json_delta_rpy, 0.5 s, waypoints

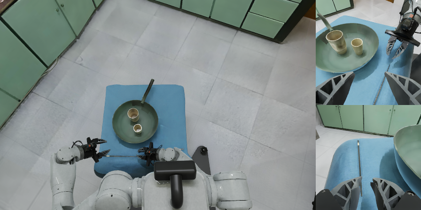R 227 184 65, 16 85 -50, 98 -18 0, 20. L 249 360 221, 33 -67 -67, -90 -43 -2, 49. Camera 9 39 1412, 38 1 -92, -2 -100 -2

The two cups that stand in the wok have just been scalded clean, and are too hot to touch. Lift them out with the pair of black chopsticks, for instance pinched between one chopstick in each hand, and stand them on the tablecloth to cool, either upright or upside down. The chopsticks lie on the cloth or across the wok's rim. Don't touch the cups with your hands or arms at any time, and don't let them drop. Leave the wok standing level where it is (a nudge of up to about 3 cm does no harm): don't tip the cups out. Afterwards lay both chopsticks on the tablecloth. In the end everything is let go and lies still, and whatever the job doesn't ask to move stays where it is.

{"right": {"position": {"x": -7.8, "y": 23.9, "z": -10.1}, "rotation": {"roll": 0.1, "pitch": -0.1, "yaw": 4.1}}, "left": {"position": {"x": -8.8, "y": 3.9, "z": 0.4}, "rotation": {"roll": 0.2, "pitch": 0.0, "yaw": -3.8}, "grip": 0.61}}
